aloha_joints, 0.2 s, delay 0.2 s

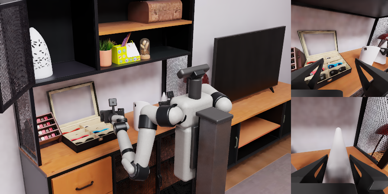R joints 0 -18 33 -100 -18 5 -23, 667 -365 -323, 98 -21 0, -21 -98 0, 62. L joints 14 29 -1 -142 26 26 -3, 565 130 -230, 93 -38 0, -38 -93 1, 89. Torso joints 639. Base. Camera -990 1077 518, 74 -57 -34, -61 -79 0
[0.237, 0.509, -0.021, -2.478, 0.446, 0.457, -0.049, 0.99, -0.008, -0.320, 0.583, -1.739, -0.315, 0.081, -0.407, 0.69, 0.639, 0.000, 0.000, 0.000]

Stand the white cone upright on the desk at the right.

[0.237, 0.509, -0.021, -2.478, 0.446, 0.457, -0.049, 1.00, -0.011, -0.309, 0.589, -1.691, -0.304, 0.037, -0.397, 0.24, 0.639, 0.000, 0.000, 0.000]
